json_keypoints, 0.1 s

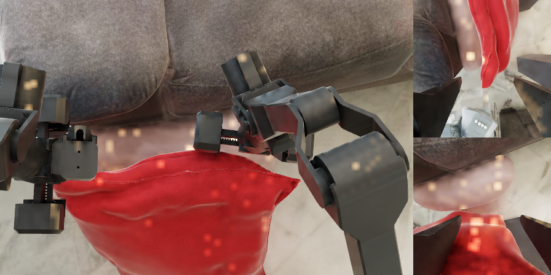R 347 -171 6, 6 10 -99, -31 -94 -11, 86. L 344 116 130, 2 -13 -99, -97 22 -5, 79. Camera 148 -60 991, 23 -5 -97, -21 -98 0
{"right": {"points": [340.3, -182.3, 124.9, 363.4, -120.7, 11.5, 330.7, -220.7, -0.1]}, "left": {"points": [341.1, 131.6, 248.5, 295.8, 126.9, 127.0, 392.1, 105.2, 132.1]}}

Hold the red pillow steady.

{"right": {"points": [340.3, -182.3, 124.9, 363.5, -120.6, 11.5, 330.7, -220.8, -0.1]}, "left": {"points": [339.0, 133.6, 233.7, 292.4, 128.8, 112.1, 391.7, 107.2, 117.4]}}
